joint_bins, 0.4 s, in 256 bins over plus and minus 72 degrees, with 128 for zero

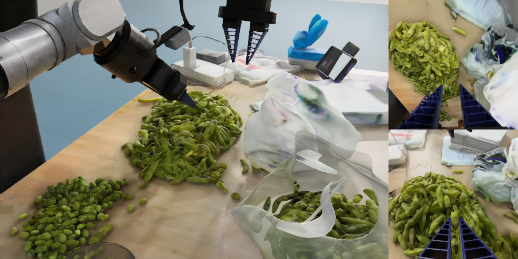R joints -46 -11 75 -100 -8 54 -51, 271 221 92, 37 68 -64, 88 -48 -1, 15. L joints -47 85 -50 -98 100 71 -19, 344 327 163, -2 -17 -99, 100 -8 0, 30. Camera 570 -463 428, -34 81 -47, 92 39 0

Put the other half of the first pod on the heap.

129 133 129 139 130 121 128 30 128 128 128 128 128 128 128 76
